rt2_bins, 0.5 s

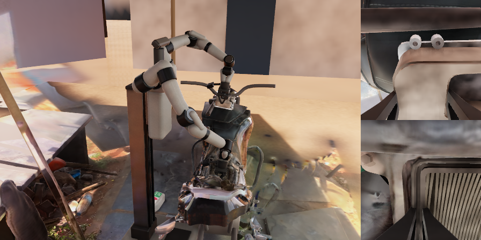R 392 -34 727, -16 9 -98, -10 99 11, 6. L 336 303 1092, -11 16 -98, -3 99 16, 48. Base. Camera 662 -1639 1674, -28 90 -34, 95 30 0

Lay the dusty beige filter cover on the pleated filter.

0 129 129 148 131 129 128 211 139 73 127 128 127 129 159 128 128 128
